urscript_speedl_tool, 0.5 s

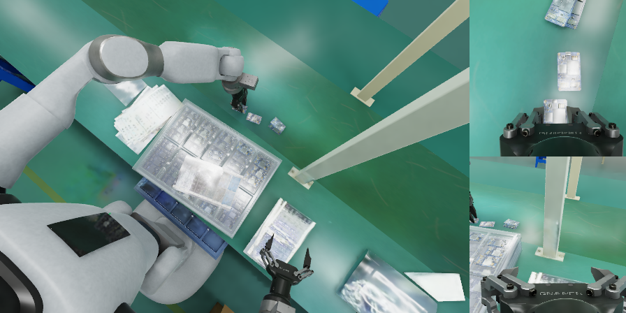R 163 770 -88, 34 58 74, 92 -4 -39, 102. L 35 996 418, 20 98 -8, -36 0 -93, 33. Camera 1009, 0 98 21, 100 0 0

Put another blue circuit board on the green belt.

speedl(in_tool([0.000, 0.000, 0.000, 0.00, 0.00, 0.00]), a=5) # right
rq_move(0) # right
speedl(in_tool([0.001, -0.003, -0.003, -0.01, 0.00, 0.00]), a=5) # left
rq_move(134) # left
